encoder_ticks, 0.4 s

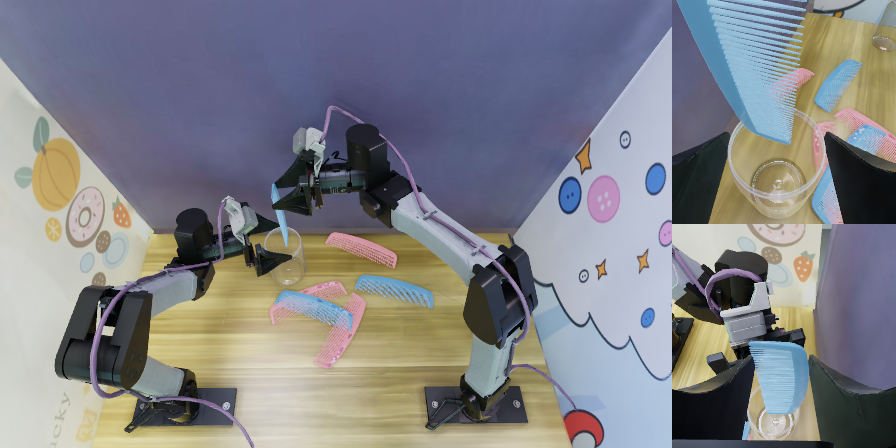R joints 36 106 94 3 -54 -9, 338 104 320, -1 100 -10, 100 1 1, 48. L joints -9 86 33 42 61 9, 324 113 163, 34 -94 -9, -94 -34 1, 85. Camera -143 2 951, 55 -1 -84, -1 -100 1
2460,3258,3121,2079,1432,1951,48,1949,3028,2428,2526,2741,2150,85

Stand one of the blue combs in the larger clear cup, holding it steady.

2468,3238,2974,2163,1448,1929,34,1949,3028,2428,2526,2741,2150,73
